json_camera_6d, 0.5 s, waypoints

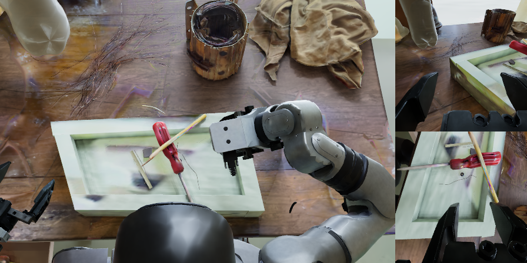R 42 15 750, -56 19 80, -22 -97 7, 39. L -292 76 732, 38 -74 56, 92 36 -15, 81. Camera 857, 2 -33 -94
{"right": {"position": [0.042, 0.015, 0.750], "rotation": [-0.796, 0.132, -0.590, -0.216, -0.974, 0.074], "gripper": 0.039}, "left": {"position": [-0.292, 0.076, 0.732], "rotation": [0.090, -0.568, -0.818, 0.921, 0.360, -0.149], "gripper": 0.081}}

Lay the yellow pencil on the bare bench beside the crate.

{"right": {"position": [-0.022, 0.001, 0.771], "rotation": [-0.742, 0.484, -0.463, -0.625, -0.750, 0.217], "gripper": 0.026}, "left": {"position": [-0.292, 0.076, 0.732], "rotation": [0.090, -0.568, -0.818, 0.921, 0.360, -0.149], "gripper": 0.081}}
